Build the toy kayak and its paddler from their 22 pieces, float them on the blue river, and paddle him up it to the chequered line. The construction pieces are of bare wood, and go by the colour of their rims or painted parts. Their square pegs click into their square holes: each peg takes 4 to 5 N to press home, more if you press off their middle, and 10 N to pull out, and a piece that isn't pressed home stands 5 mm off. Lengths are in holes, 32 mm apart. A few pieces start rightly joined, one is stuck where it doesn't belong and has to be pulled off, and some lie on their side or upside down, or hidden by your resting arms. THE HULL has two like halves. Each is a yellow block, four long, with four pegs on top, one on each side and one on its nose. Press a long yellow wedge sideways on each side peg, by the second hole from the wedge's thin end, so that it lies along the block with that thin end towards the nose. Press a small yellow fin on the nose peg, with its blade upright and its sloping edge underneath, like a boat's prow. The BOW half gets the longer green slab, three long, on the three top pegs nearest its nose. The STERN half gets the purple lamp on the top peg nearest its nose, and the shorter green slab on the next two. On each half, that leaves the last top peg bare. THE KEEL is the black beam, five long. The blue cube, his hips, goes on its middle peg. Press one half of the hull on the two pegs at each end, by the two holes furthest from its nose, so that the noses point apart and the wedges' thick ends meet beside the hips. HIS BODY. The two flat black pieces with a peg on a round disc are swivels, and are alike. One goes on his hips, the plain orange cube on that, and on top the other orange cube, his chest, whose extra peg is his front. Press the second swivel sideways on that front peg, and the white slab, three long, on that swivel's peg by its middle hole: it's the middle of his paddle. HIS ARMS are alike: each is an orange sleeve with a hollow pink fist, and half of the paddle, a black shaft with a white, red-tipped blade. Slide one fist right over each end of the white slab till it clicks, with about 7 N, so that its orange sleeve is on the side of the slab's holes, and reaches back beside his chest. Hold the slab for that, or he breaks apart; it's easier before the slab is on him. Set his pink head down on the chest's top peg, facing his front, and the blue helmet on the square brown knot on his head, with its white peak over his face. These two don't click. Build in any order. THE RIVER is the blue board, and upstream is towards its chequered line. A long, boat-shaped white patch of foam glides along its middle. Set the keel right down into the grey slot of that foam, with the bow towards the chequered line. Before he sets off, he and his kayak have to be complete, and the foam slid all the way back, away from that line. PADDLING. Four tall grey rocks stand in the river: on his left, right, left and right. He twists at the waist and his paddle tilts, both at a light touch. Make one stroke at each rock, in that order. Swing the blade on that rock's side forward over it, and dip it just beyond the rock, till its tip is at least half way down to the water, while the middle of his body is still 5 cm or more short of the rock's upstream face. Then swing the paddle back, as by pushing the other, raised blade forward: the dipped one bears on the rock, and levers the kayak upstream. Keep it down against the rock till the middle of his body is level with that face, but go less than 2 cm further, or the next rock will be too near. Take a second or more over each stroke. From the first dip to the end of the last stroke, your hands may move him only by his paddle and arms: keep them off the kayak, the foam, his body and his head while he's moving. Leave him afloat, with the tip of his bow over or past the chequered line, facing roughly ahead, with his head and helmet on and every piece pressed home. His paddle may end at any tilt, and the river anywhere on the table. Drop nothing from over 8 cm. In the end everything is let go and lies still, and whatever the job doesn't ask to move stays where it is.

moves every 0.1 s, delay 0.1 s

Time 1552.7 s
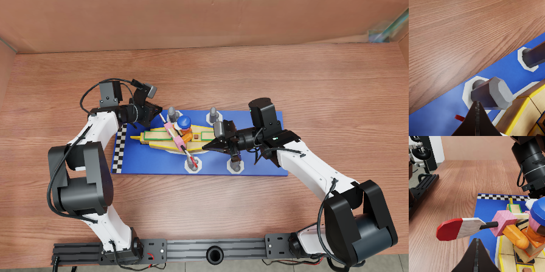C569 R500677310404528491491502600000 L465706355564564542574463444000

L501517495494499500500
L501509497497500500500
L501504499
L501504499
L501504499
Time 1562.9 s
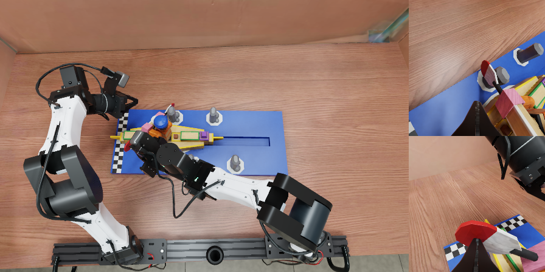C569 R447679313416528546548501588000 L448689354565564540573460445000

R496503506500505499500
R499503505500504499500
R500502504501503500500
R501502504501503500500
R501502504
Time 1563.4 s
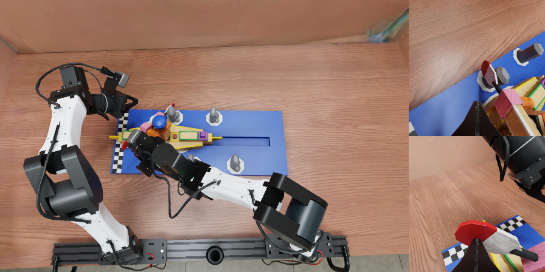C569 R446679313417528548550501587000 L448689354565564540573460445000

R500502504
R500502503
R500502503
R500502503
R500502503
R500502503
R500502503
hold
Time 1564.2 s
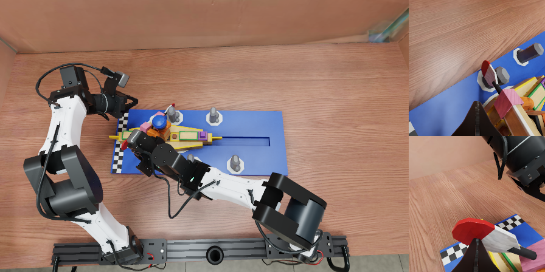C569 R446680314418529549551500586000 L448689354565564540573460445000

hold
hold
hold
R510493494 L493495487505505501500
R521487487 L486491475511511503500
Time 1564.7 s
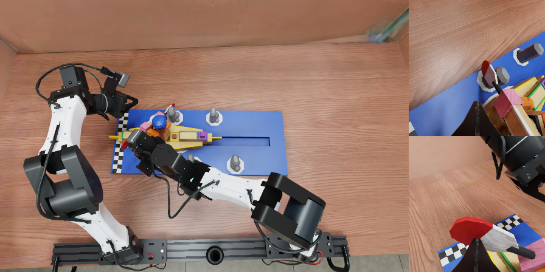C569 R447680314418529550552500585000 L446688352566564540572460444000

R522487487 L487492478512511503500
R526476484 L487494474514514503500
R529474482 L488498468514517503500
R525481484 L490501474512514502500
R529487482 L489498477516515503500
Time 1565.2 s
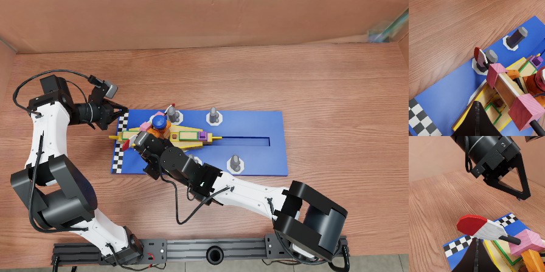C569 R454671309418526550552500585000 L439683343569561539565471430000

R536500479 L491497473516516503500
R538507478 L490497475515515503500
R526503485 L486494474519517504500
R515503491 L487494473519518504500
R509506494 L486494481519516505500
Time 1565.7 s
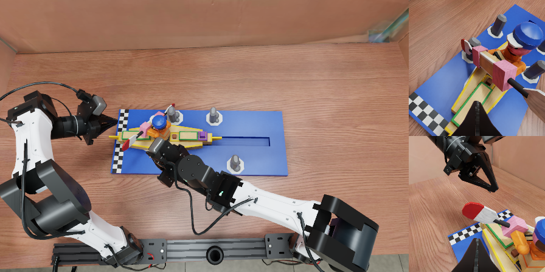C569 R462669305418526550552500585000 L435680330575556535552481417000

R509507494 L487498491515509503500
R508506494 L489500495509503500500
R509506495 L497503493504502499500
R509506495 L505505491502503499500
R509506495 L510506490502504499500
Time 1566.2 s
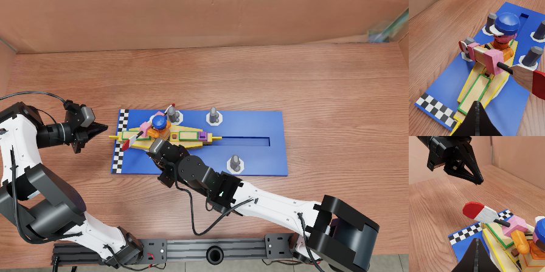C569 R463670304418526550552500585000 L431678326576554537547495412000

R509506495 L512506488501504499500
R509506495 L511506489501503499500
R506503496 L511506490500503499500
R505502497 L511506491500503500500
R505502497 L511506492500503500500
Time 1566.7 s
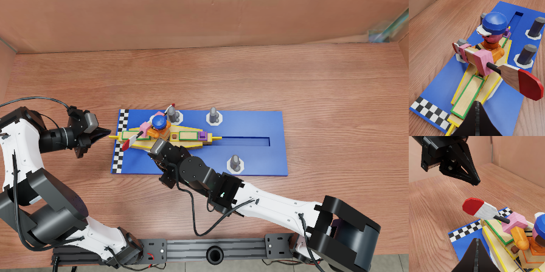C569 R463671304418527550552500585000 L433677323576553536544497410000

R505502497 L510507493
R505502497 L507507495
R505502497 L506508496498502499500
R504502497 L505508497498502499500
R503501498 L505508498
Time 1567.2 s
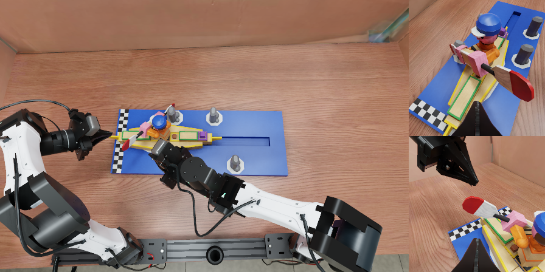C569 R464671303418527550552500585000 L434677322576553536544499410000

R502501499 L505508498
R501501499 L505508498
L505508498
R501502499 L505508498
L505507498
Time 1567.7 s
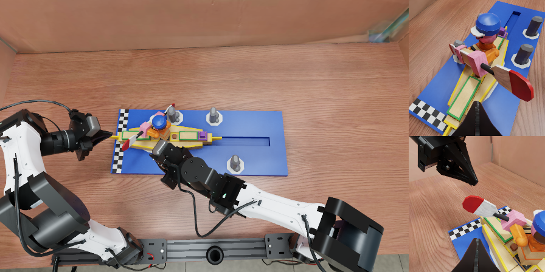C569 R465671303418527550552500585000 L435678321577553536543498410000

R501502499 L503506499
L501504499
L501504500
L501504500
L501504500
L501504499
L501504499
L501504500
L501504500
L501503500
L501503499
L501503500
L500504500
L500504500
L501504500
L501503500
L511508494
L521513488
L528509482498498499500
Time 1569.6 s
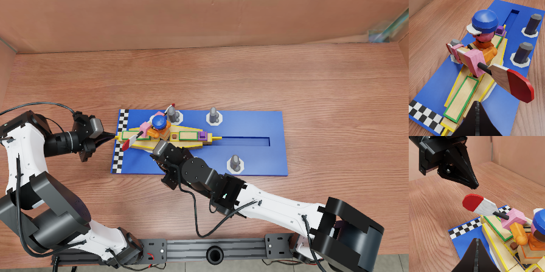C569 R465671303418528550552500585000 L438681320577554535541500409000

L528502480497494498500
L524497480496488497500
L520497482495485496500
L517497485493485494500
L512499490492489493500
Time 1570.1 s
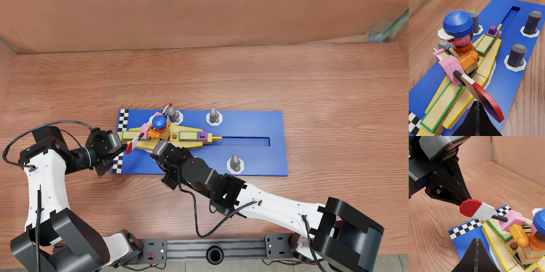C569 R465671303418528550552500585000 L447681312570555545551505414000

L510501493492490493500
L509502494494491494500
L510500493495491495500
L510500494495492495500
L509501494495492495500
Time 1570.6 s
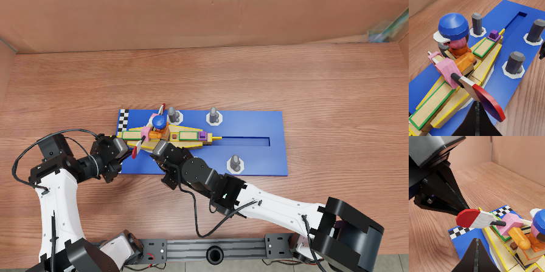C569 R465671303418528550552500585000 L450681310567554551559503419000

L509502494494492495500
L508502494494493496500
L505503496494494496500
L501504498494496497500
L499505500494497498500
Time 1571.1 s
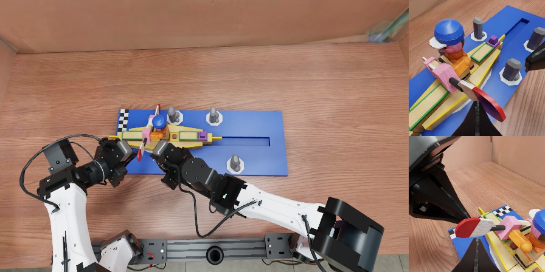C569 R465671303418528550552500585000 L453680308566552554563501423000

L499505500495498499500
L499505500496498499500
L499505500496498499500
L499505500496498499500
L499505500496498499500
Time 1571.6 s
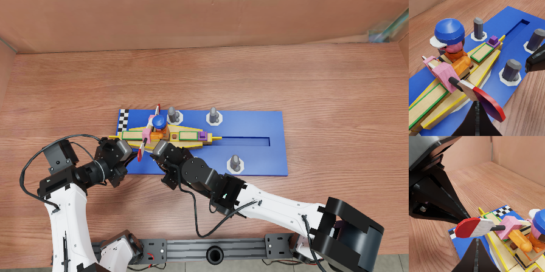C569 R465671303418528550552500585000 L453680308566552554564500423000

L499505500496498499500
L499505500496499499500
L499505500496499499500
L499505500496499500500
L499505500496499500500
L499505500496499500500
L499505500496499499500
L499505500496499499500
L499504500497499499500
L499504500497499499500
L499504500497499499500
L499504500497499499500
L499504500497499499500
L499504500497499499500
L499504500497499500500
L499503500
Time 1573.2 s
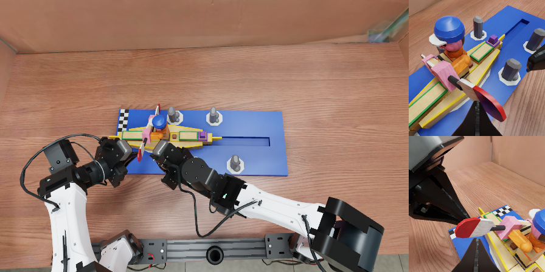C569 R465671303418528550552500585000 L453681308565553554564498423000

hold
hold
hold
hold
hold
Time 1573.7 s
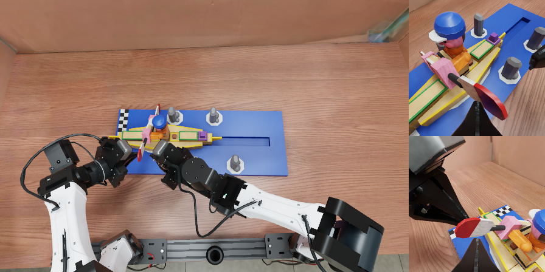C569 R465671303418528550552500585000 L453682308565554553565497424000

hold
R510494494 L489489501
R520489488499500499500 L478479501500499499500
R518487489 L475477506505500501500
R508488494 L475471506510501503500
R501499498 L479469501509501502500
R500506498 L482472502510501502500
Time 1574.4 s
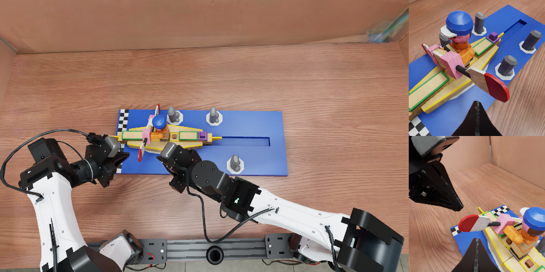C569 R470667300418528550552500585000 L446675306566556550566488426000

R499503499 L483475503511501502500
R498501499 L485478502509501501500
R498499500500500501500 L485477502509501501500
R497497500 L487479503509501502500
R498496501 L488482503509500502500
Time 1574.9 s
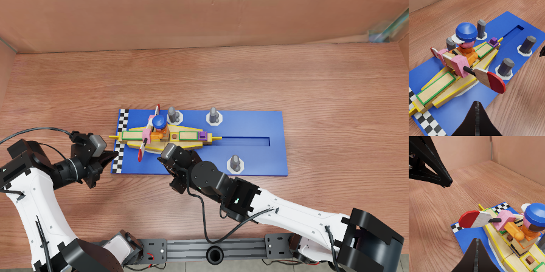C569 R470668300418529550552500585000 L442669305567554551566489426000

R497496501 L491486504508500502500
R497496501 L493489504507500501500
R498496501 L495491504506500501500
R497496501 L497493502506500501500
R497496501 L500495501506501502500
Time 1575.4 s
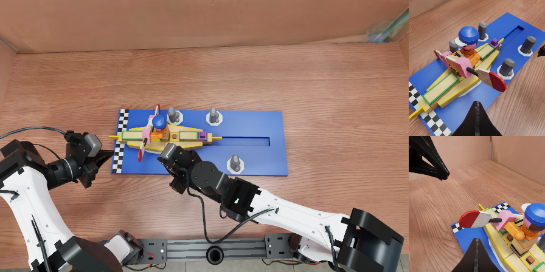C569 R470668300418529550552501585000 L440667305567554552565491425000

R498496501 L502496499506501503500
R498496501 L504498498506501503500
R497496501 L504498497505501502500
R497496501 L503498498504501502500
R498496501 L502497499504501502500
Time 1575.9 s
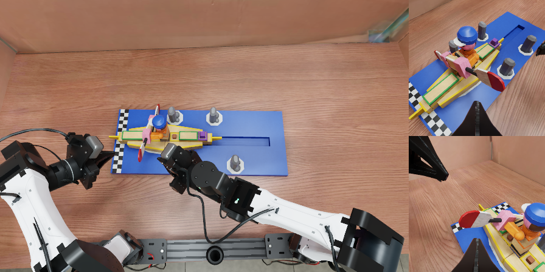C569 R470668300418529550552501585000 L441667304566554552565493425000

R498496501 L502498499504501502500
R497496501 L502498499504501502500
R497496501 L502498499504501501500
R498496501 L501498499504501501500
R497496501 L501498499504501502500
R497496501 L501497499504501502500
R497496501 L501498499504501501500
R498496501 L501498499504501501500
R498496501 L501498500504501502500
R498496501 L501498500504500502500
R498496501 L501497499503500501500
R498496501 L501497499503501501500
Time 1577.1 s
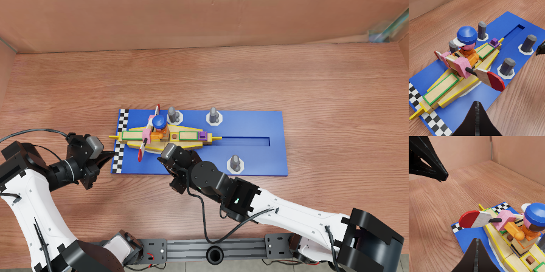C569 R470668300418529550552501585000 L441667304566554552565494425000

R498496501 L501497499503501501500
R498497501 L501497500504501501500
R498497501 L501497500504501501500
R498498500 L501497500504500501500
R498498500 L501497500504500501500
R498498500 L501497500503501501500
R498498501 L501497499503501501500
R498498501 L501497500504501501500
R498498501 L501497500504501501500
R498498501 L500497500504500501500
R498498501 L500497500504500501500
R498498501 L501497500504501501500
R498498501 L501497500503501501500
R498498501 L501497500504501501500
L500497500504501501500
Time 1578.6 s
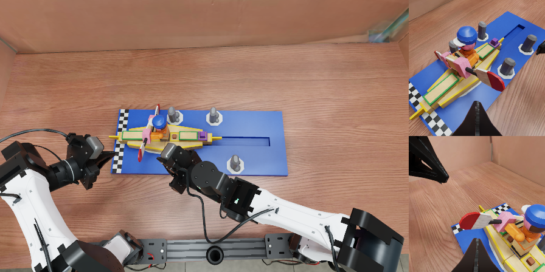C569 R470667300418528550552501585000 L441667304566554552565494425000

L501497500504501501500
L500497500504500501500
L501497500503500501500
L501497500503500501500
L501497500503500501500
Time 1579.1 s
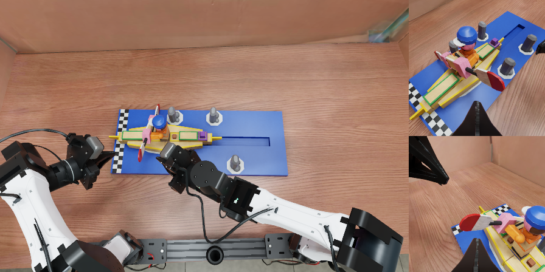C569 R470667300418528550552501585000 L441667304566554552565494424000

L501497499503500501500
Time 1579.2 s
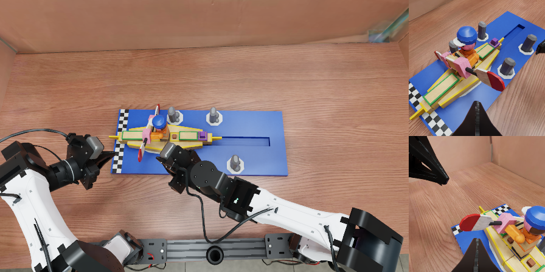C569 R470667300418528550552501585000 L441667304566554552565494424000

done
